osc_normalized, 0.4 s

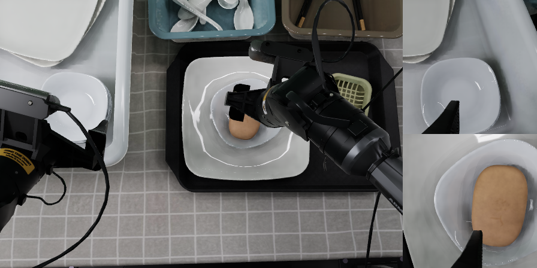R 297 -97 116, 18 5 -98, -20 -98 -9, 71. L 266 196 218, 61 -18 -77, -29 -96 -1, 99. Camera 133 11 782, 19 0 -98, -3 -100 0

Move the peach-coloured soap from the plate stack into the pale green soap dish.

[0.025, 0.072, -0.040, -0.029, 0.097, -0.062, -0.42, 0.007, -0.001, -0.008, 0.009, 0.025, 0.005, -0.99]
